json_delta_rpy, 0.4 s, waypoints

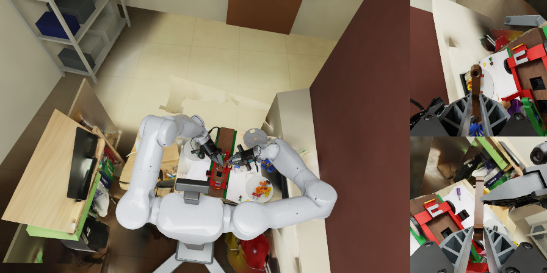R 334 -146 207, -10 81 -58, 66 49 57, 12. L 319 -107 214, -46 -65 -61, 27 55 -79, 9. Camera -155 -47 1355, 48 3 -88, 10 -99 2

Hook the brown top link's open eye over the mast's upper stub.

{"right": {"position": {"x": -0.1, "y": 0.2, "z": 0.1}, "grip": 0.27}, "left": {"position": {"x": -0.1, "y": -0.3, "z": 0.1}, "grip": 0.00}}
